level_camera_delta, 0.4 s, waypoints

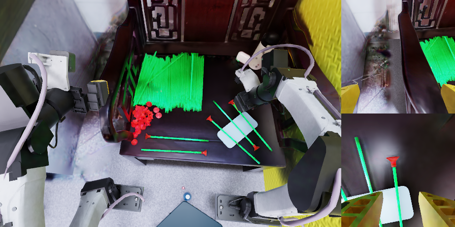R 249 624 291, -9 97 24, 90 -2 43, 41. L -241 406 249, 10 56 82, 99 0 -12, 94. Camera 711, -3 93 37, 100 4 0

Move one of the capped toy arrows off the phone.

R489524506497487502499
